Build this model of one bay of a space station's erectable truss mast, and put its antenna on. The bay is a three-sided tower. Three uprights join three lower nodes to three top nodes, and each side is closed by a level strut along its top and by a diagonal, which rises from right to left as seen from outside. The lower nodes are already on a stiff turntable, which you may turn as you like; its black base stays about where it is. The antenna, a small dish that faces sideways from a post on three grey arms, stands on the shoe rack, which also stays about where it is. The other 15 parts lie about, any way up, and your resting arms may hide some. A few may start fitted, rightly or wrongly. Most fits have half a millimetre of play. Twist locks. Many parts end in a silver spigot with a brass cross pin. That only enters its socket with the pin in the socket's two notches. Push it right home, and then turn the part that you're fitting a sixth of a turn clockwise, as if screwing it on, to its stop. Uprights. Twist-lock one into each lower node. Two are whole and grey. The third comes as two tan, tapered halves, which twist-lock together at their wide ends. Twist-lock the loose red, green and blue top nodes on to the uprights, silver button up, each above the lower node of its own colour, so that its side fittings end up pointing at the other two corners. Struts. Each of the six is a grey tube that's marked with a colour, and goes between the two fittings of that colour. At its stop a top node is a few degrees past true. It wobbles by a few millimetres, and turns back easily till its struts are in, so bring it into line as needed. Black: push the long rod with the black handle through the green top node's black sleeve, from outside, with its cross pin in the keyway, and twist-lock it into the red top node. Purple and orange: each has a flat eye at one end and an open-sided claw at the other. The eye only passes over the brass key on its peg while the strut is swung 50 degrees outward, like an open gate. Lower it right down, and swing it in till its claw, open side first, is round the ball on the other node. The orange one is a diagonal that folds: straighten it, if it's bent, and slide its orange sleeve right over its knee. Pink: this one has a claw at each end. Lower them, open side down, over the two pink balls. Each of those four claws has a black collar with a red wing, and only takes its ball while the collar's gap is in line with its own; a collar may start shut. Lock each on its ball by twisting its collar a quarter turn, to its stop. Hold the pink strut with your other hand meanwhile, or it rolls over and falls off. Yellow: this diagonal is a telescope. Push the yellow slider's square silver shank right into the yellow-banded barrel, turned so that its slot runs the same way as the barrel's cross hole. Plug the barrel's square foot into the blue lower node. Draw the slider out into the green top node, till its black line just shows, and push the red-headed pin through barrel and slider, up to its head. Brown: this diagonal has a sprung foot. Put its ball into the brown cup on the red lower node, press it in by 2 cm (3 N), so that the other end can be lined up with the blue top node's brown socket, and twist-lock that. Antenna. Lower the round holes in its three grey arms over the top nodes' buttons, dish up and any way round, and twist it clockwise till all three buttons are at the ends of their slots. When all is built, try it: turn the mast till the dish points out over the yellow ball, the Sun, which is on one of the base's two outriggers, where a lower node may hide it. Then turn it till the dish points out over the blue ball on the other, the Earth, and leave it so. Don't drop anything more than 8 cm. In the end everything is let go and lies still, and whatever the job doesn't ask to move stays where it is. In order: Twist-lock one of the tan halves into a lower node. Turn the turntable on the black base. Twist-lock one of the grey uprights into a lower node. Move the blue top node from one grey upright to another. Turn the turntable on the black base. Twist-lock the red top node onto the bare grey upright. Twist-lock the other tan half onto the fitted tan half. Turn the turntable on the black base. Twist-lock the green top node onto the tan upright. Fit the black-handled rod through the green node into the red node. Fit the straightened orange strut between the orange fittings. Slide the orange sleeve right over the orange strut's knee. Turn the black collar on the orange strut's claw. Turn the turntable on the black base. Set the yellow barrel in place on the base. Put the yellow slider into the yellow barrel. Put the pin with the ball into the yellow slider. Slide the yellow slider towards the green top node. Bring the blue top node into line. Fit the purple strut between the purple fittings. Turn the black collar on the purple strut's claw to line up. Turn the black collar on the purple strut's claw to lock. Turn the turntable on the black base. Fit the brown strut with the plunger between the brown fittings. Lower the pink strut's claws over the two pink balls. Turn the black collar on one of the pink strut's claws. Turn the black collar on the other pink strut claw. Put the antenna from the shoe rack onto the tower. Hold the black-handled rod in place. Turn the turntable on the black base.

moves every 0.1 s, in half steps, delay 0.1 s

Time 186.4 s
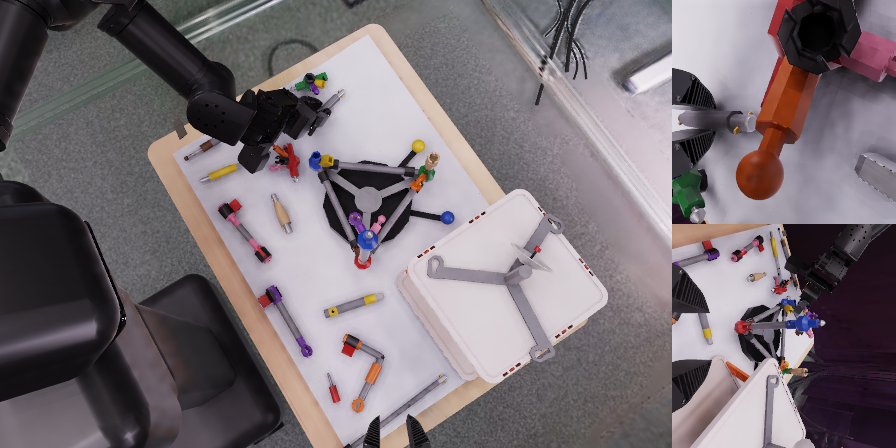C575 R522710235497546589600500504038e467636136 L494773385544577546429499570016e407667377

L496448495
L498446495
L502466497
L504486497
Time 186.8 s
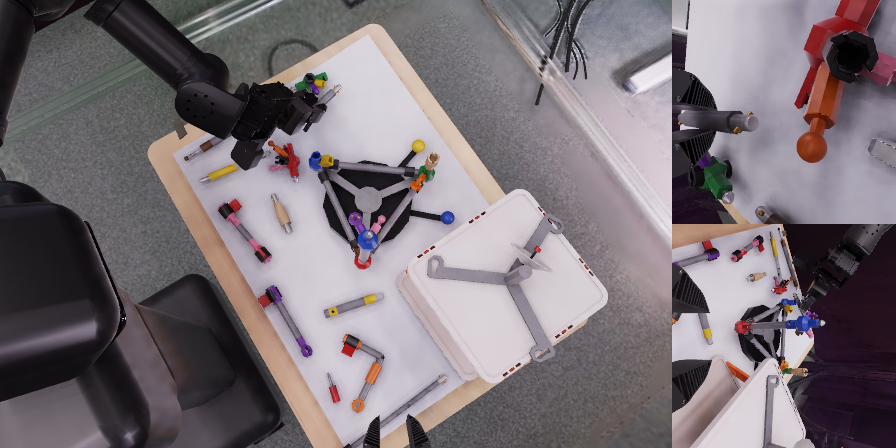C575 R522710235497546589600500504038e467636136 L493765383544577546429498570016e403663379

hold
hold
L501496503
L501496503
hold
